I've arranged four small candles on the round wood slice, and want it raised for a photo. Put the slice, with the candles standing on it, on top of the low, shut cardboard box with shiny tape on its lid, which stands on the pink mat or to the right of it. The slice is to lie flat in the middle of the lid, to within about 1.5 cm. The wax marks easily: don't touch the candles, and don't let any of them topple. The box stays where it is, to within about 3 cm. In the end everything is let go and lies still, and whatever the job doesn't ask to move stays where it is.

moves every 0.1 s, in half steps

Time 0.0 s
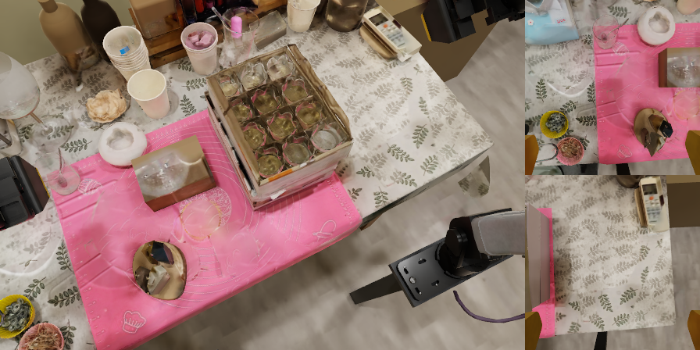C568 R562600348482588544590498543093 L420603282482590539591500542093

R495504492501502503500
R489508487500504504500
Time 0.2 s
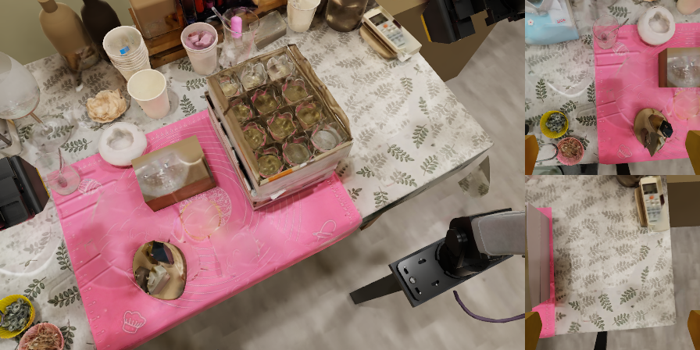C568 R562601348482588543591498542093 L420603282482590539591500542093

R475516468503502507500
R460512450510498506500
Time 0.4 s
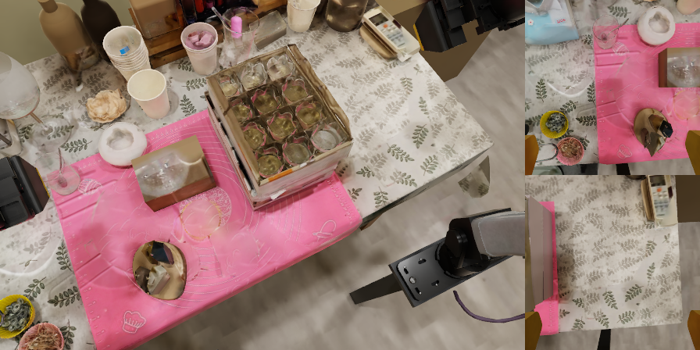C568 R560604345480589541590500544093 L420603282482590539591500542093

R453510439516496508500
R455508440518498509500
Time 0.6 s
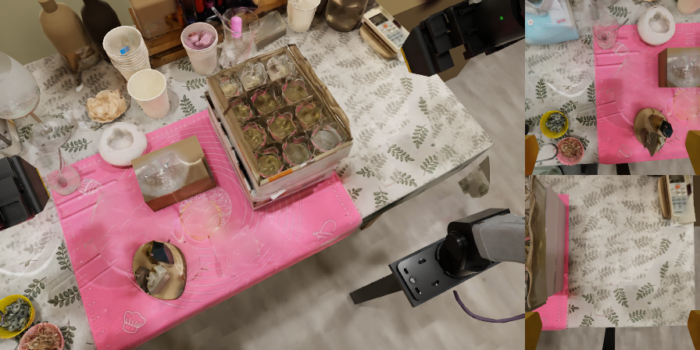C568 R555606339477588542588500548093 L420603282482590539591500542093

R458512446518502509500
R456516450518504509500
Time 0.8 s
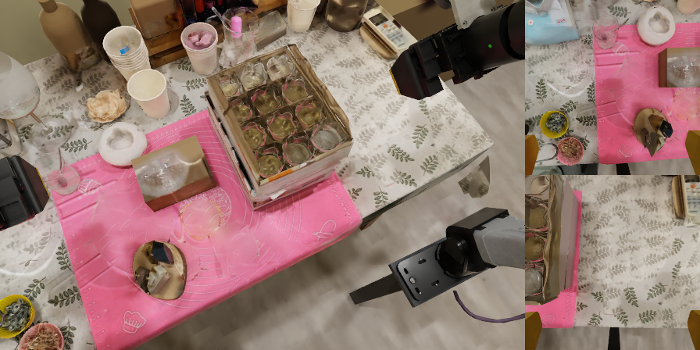C568 R551608333474587543586500551093 L420603282482590539591500542093

R457516452518504509500
R457514455518506509500
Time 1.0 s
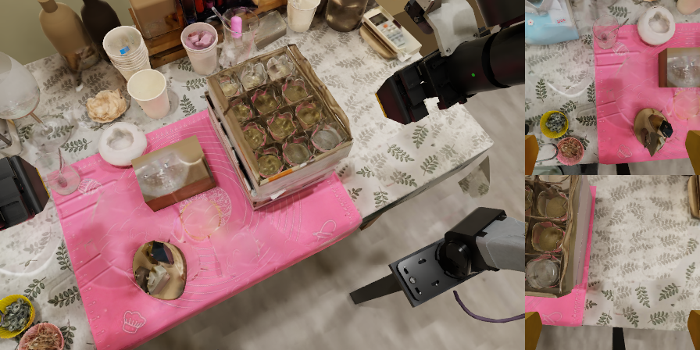C568 R546611327472585544584499555093 L420603282482590539591500542093

R458512458519508511500
R457512459519508511500
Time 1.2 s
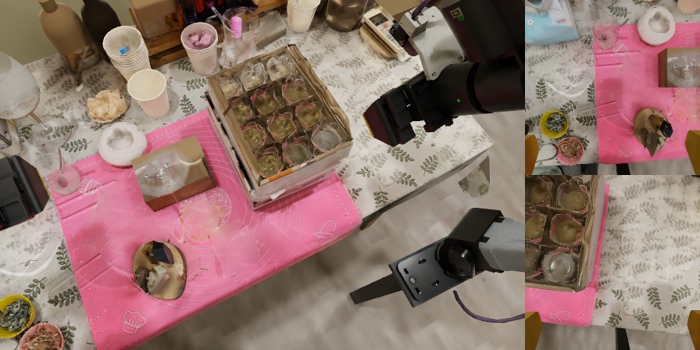C568 R542614322469584545581499558093 L420603282482590539591500542093

R459514461519510511500
R457512462519512514500
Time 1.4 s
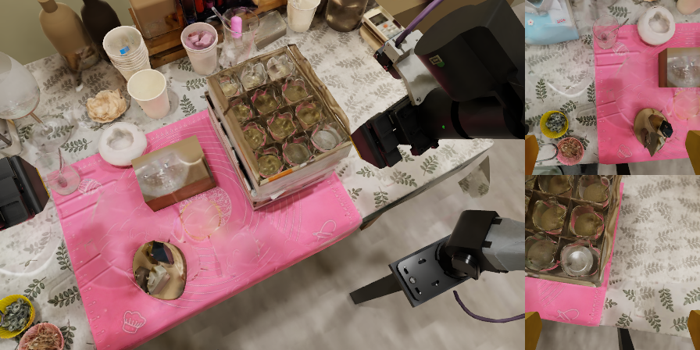C568 R537616316467583546579498561093 L420603282482590539591500542093

R457512462518512516500
R458510465518512516500
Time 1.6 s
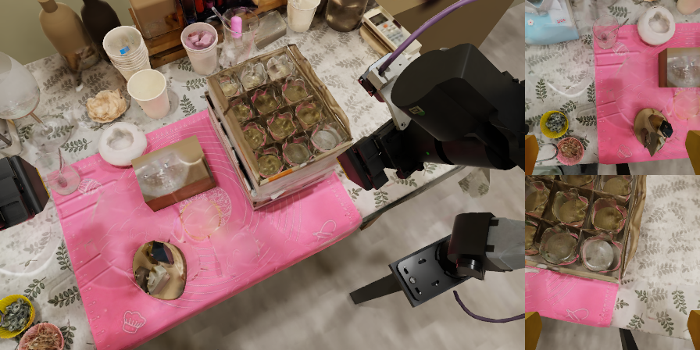C568 R534618312466582546578497563093 L420603282482590539591500542093

R455508466519512519500
R453508466519512519500
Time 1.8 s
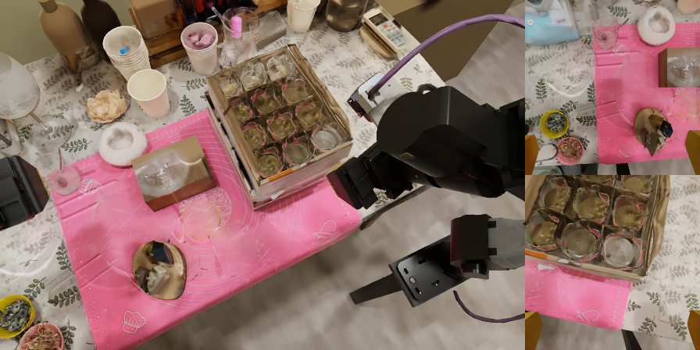C568 R530620307463579548576497565093 L420603282482590539591500542093

R450514467517512518500
R447516468517512518500
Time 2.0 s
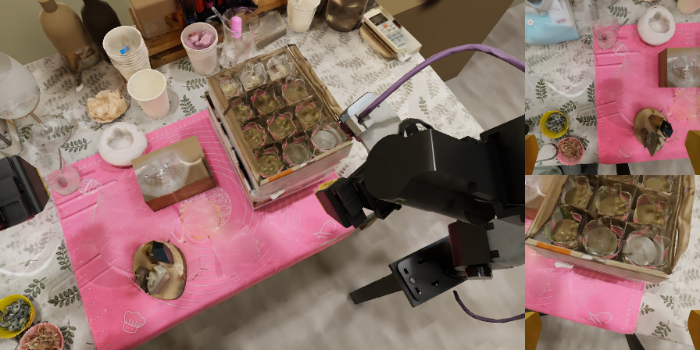C568 R525623301459576550575498566093 L420603282482590539591500542093

R444516468517510518500
R442516464517508518500
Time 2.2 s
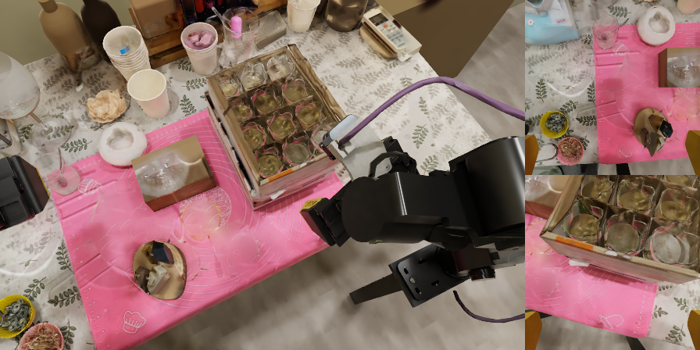C568 R520626297457575551574496567093 L420603282482590539591500542093

R442512464516506519500
R440512463515506521500
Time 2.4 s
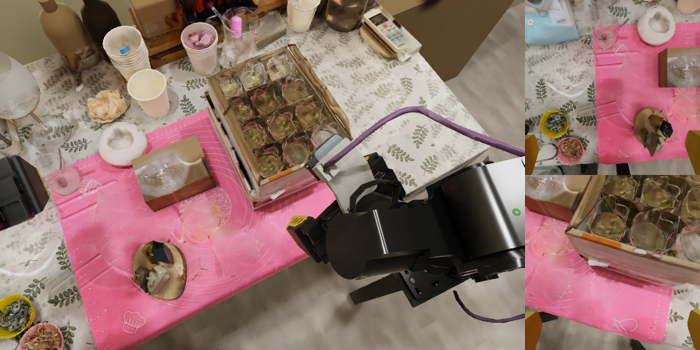C568 R517628294455573552573496568093 L420603282482590539591500542093

R438514464515504521500
R437514461515502521500
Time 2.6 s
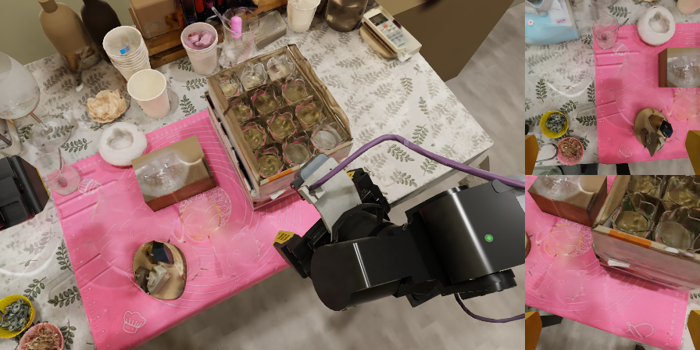C568 R511631288452570553571496570093 L420603282482590539591500542093

R435514460516502519500
R435514460516500519500
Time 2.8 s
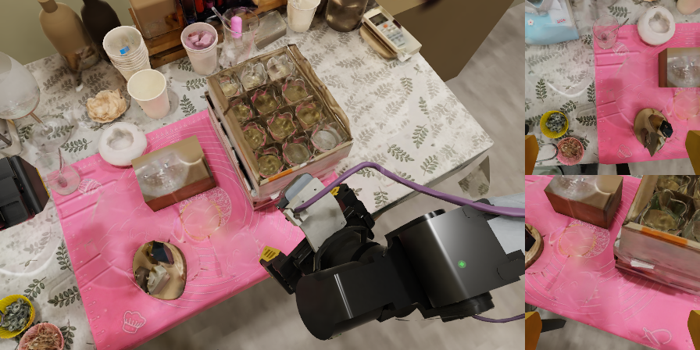C568 R507633285450568553570496571093 L420603282482590539591500542093

R434514462514500520500
R432512461514498523500
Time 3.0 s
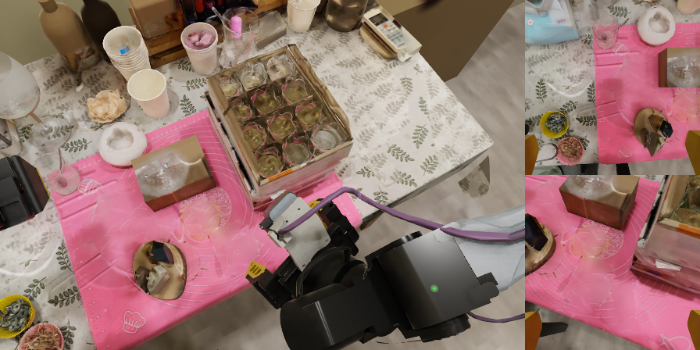C568 R502636281447566553568496573093 L420603282482590539591500542093

R432514461515498521500
R432518458515496521500
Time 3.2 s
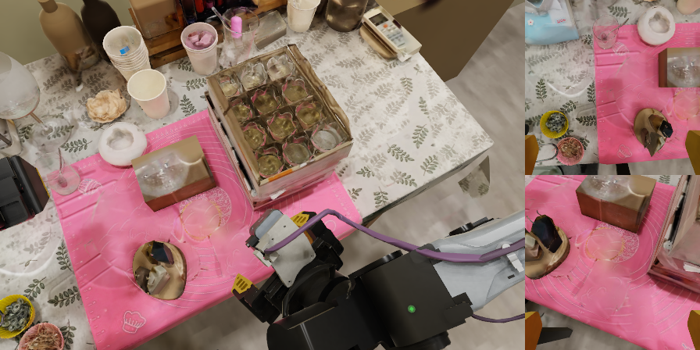C568 R496639276443563553567497575093 L420603282482590539591500542093

R432520461516496519500
R431518460516494519500
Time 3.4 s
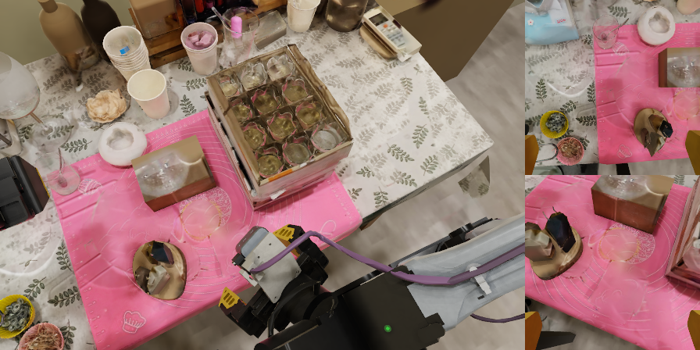C568 R493642273441561553565497576093 L420603282482590539591500542093

R431520460516494519500
R431520460516492519500
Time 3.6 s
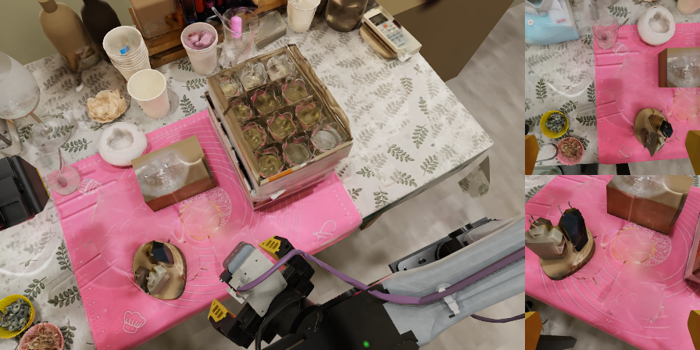C568 R487647269438558553563496578093 L420603282482590539591500542093

R430520462515492521500
R429522463515492521500
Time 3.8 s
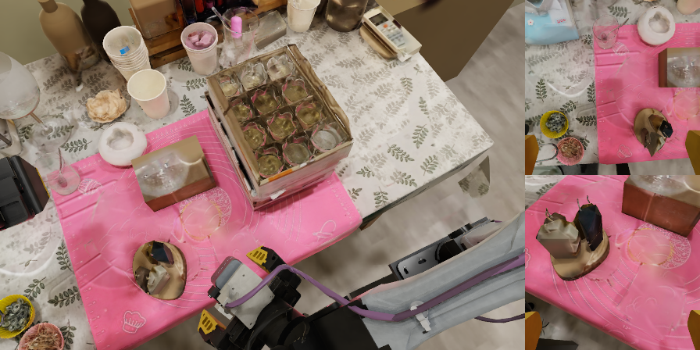C568 R482651266435555552560495580093 L420603282482590539591500542093

R435524468514492523500
R442524472512492522500
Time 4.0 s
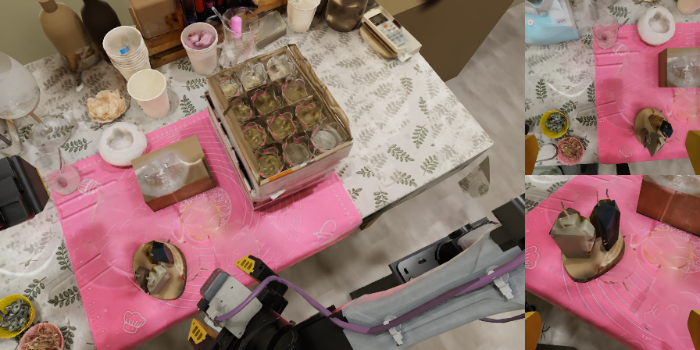C568 R479655264433553552558495581093 L420603282482590539591500542093

R451520480511494521500
R462522489511496516500
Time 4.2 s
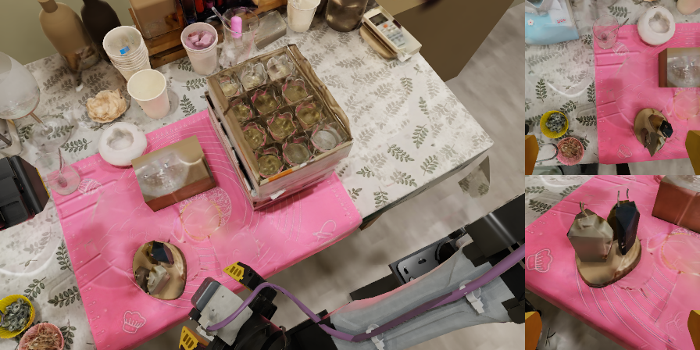C568 R474658261429550549556497583093 L420603282482590539591500542093

R470522496511498513500
R474520500509500512500
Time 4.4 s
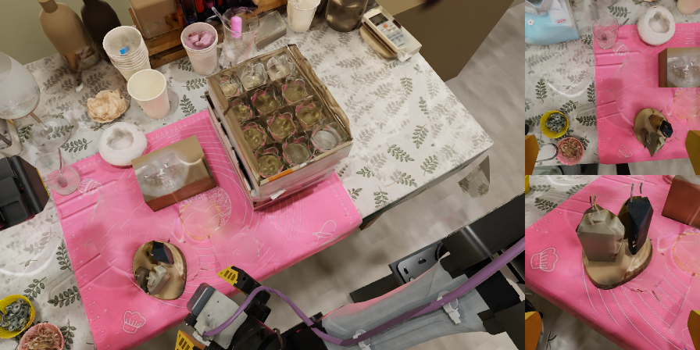C568 R472660260427548549554497584093 L420603282482590539591500542093

R475514506509502512500
R477512507508504510500
